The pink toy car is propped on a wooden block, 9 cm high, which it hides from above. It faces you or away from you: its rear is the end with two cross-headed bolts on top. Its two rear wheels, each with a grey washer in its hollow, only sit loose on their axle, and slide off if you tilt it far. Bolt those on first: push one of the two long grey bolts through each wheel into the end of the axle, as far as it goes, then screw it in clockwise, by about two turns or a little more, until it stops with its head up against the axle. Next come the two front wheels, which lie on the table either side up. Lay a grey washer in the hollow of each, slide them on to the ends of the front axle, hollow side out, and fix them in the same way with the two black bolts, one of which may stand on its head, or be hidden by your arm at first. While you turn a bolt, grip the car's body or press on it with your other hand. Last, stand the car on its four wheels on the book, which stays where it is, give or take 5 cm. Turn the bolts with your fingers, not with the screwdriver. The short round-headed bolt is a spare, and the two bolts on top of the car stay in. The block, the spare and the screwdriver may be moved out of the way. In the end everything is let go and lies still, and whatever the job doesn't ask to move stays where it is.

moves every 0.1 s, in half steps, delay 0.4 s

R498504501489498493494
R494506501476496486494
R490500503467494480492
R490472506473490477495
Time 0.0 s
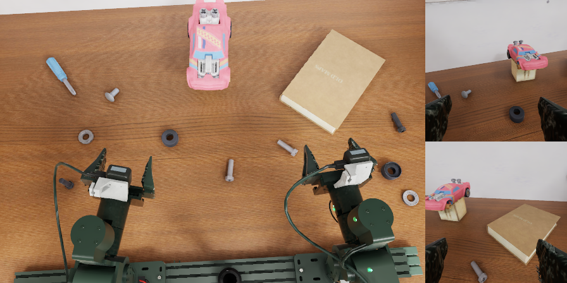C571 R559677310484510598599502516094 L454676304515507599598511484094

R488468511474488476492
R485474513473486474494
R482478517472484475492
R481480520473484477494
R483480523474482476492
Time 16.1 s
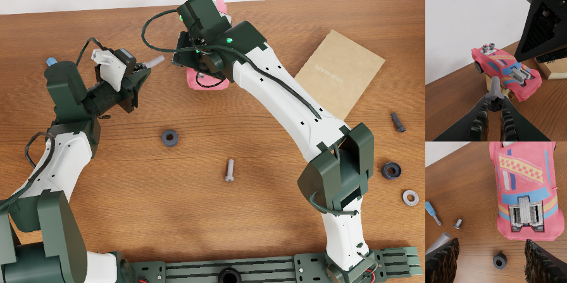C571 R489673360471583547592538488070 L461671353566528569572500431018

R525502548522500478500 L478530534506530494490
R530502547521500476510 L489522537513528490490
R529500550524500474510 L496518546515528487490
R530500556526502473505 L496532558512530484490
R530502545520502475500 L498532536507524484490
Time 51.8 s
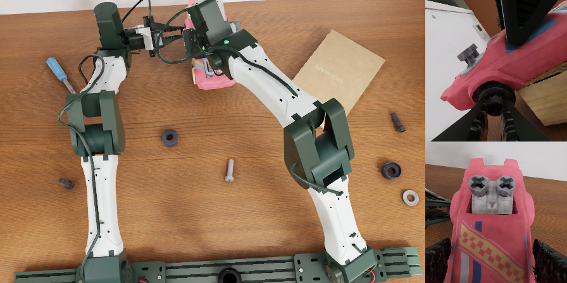C571 R496688386488571570599500517087 L479696394598503518511568427019

R499510498 L498506504575500514500
R499510498 L498504504539500508516
R499508498 L498504504520500502516
R499508498 L490502506510498501509
R499508498 L481506507
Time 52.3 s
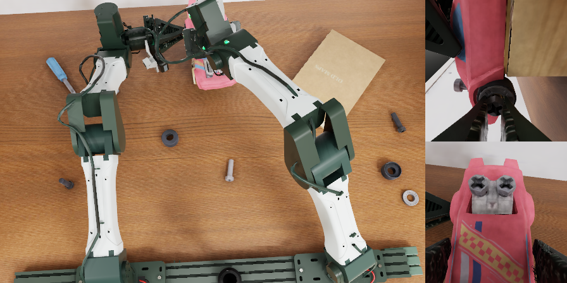C571 R497688386488571570599500517087 L479697394598503518496600505019

R499508498 L474508508500496500500
R499508498 L470506508503494501500
R499508498 L476508507
R499508498 L478508506456494491500
R499508498 L481508507411494482500
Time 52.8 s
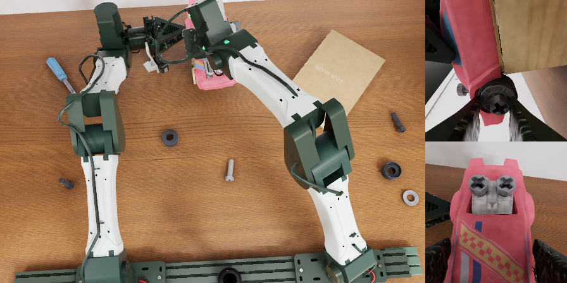C571 R497688386488571570599499517087 L479696394598503518494598518033

R499508498 L482510506372494475500
R499508498 L484512505351494470500
R499508498 L484512505344494470500
R499508498 L484512505339494468500
R499508498 L484510505339494468500
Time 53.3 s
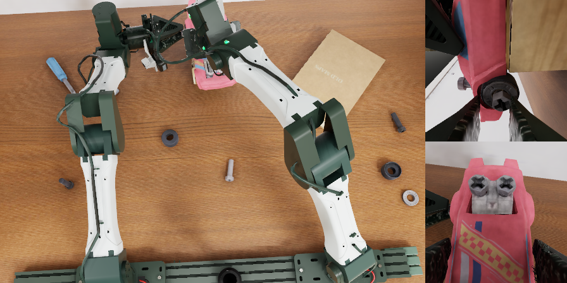C571 R497688386488571570599499517087 L478696394598502519498600498033

R499508498 L482508506338494467500
R499508498 L482508506338494467500
R499508498 L484510505333494467500
R499508498 L483516503331494468500
R499508498 L483514503334494469500
